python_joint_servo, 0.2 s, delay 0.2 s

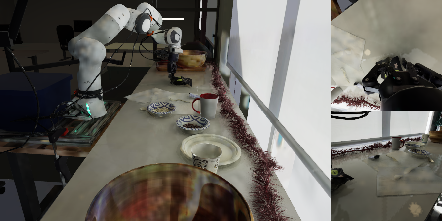R joints 49 53 16 -67 -18 103 84, 368 591 55, -7 -26 -96, 27 93 -26, 50. Camera 509 -1140 477, -10 92 -37, 99 10 0
arm.servo_j([0.854, 0.916, 0.279, -1.176, -0.307, 1.803, 1.467])
arm.gripper.move(0.050)

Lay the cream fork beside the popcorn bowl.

arm.servo_j([0.852, 0.911, 0.288, -1.161, -0.306, 1.783, 1.465])
